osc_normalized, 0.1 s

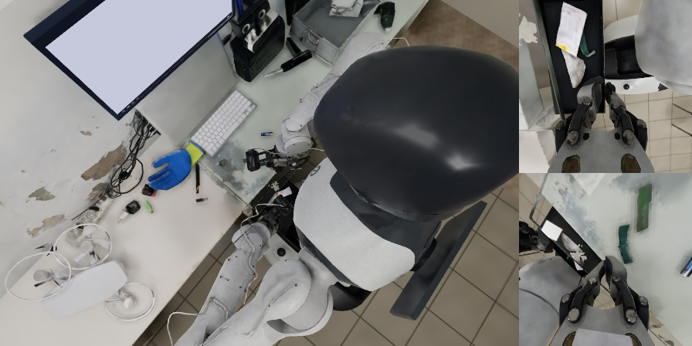R 256 -16 49, 7 30 -95, 74 -66 -16, 0. L 127 111 -22, -5 -54 -84, -99 10 0, 2. Camera 147 190 983, 14 -16 -98, -76 -65 0

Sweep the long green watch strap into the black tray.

[0.120, -0.046, -0.012, -0.020, -0.061, -0.100, 1.00, 0.001, 0.003, 0.000, 0.000, 0.000, 0.000, 1.00]
